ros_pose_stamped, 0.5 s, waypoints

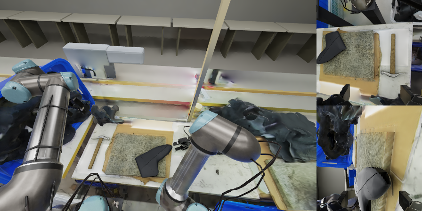R 403 -149 68, -24 93 -28, 6 -28 -96, 87. L 399 417 390, 0 -33 -95, 0 95 -33, 87. Camera -47 -42 986, 68 3 -73, 6 -100 2
right_pose: {position: {x: 0.4032, y: -0.1488, z: 0.0675}, orientation: {x: -0.795, y: -0.098, z: 0.079, w: 0.594}}
right_gripper: {position: 0.0873}
left_pose: {position: {x: 0.3994, y: 0.4172, z: 0.3902}, orientation: {x: 0.001, y: -0.986, z: 0.165, w: 0.001}}
left_gripper: {position: 0.0871}

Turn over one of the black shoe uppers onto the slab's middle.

right_pose: {position: {x: 0.4148, y: -0.1559, z: 0.0658}, orientation: {x: -0.790, y: -0.138, z: 0.105, w: 0.588}}
right_gripper: {position: 0.0876}
left_pose: {position: {x: 0.3997, y: 0.4172, z: 0.3908}, orientation: {x: 0.002, y: -0.987, z: 0.162, w: 0.002}}
left_gripper: {position: 0.0876}
